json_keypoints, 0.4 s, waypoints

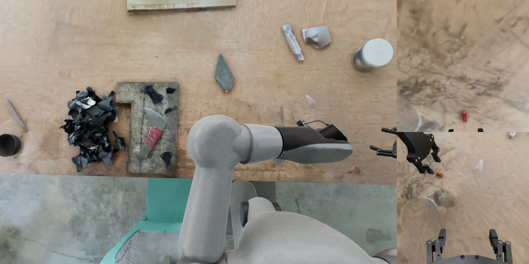R 299 -402 134, 39 58 -72, 82 -57 -3, 69. L 336 -176 55, 15 -22 -97, 83 56 0, 38. Camera 301 192 855, 4 8 -100, -1 -100 -8
{"right": {"points": [252.5, -472.0, 219.8, 262.1, -376.3, 135.3, 335.3, -427.6, 132.8]}, "left": {"points": [318.4, -150.4, 170.5, 360.1, -160.1, 54.7, 311.9, -192.7, 54.7]}}

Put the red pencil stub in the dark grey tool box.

{"right": {"points": [252.5, -471.9, 219.7, 262.2, -376.3, 135.1, 335.4, -427.6, 132.8]}, "left": {"points": [324.4, -159.0, 130.3, 361.1, -172.5, 14.6, 323.9, -197.6, 14.4]}}
